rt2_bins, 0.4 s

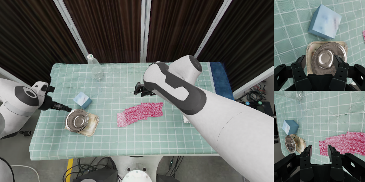R 500 42 197, -7 57 -82, 10 -81 -57, 36. L 395 443 110, 7 -36 -93, -15 -93 35, 60. Camera 212 16 896, 39 6 -92, 12 -99 -1

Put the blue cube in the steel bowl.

0 128 128 128 128 128 128 147 158 108 138 164 114 93 33
